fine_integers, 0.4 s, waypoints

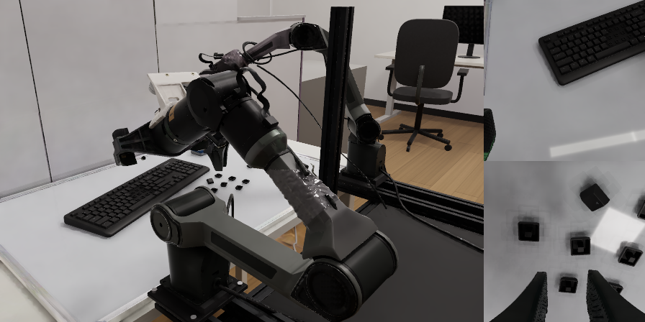R 280 -54 78, -10 -5 -99, 45 -89 0, 24. L 103 291 253, 83 -10 -55, -15 -99 -5, 100. Camera -427 667 480, 61 -70 -36, -75 -66 0
27966,-5390,7805,30226,7227,-1727,2413,10272,29134,25331,27239,-2454,14764,10040

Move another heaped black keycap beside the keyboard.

30994,-22732,7679,28426,11558,-1542,2386,10279,29111,25340,27227,-2455,14760,10040
